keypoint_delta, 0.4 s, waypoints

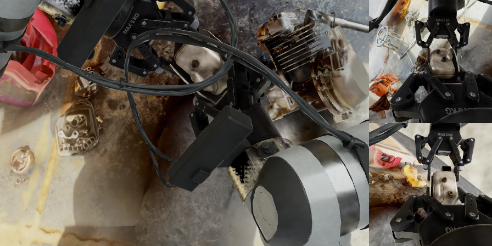R -134 590 302, -41 17 90, 73 -53 44, 66. L -157 571 319, 62 75 -22, -75 49 -44, 64. Camera 855, -26 90 34, 96 28 0

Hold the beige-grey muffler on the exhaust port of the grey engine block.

R500500498484511491516489509 L500500501530480516470520480
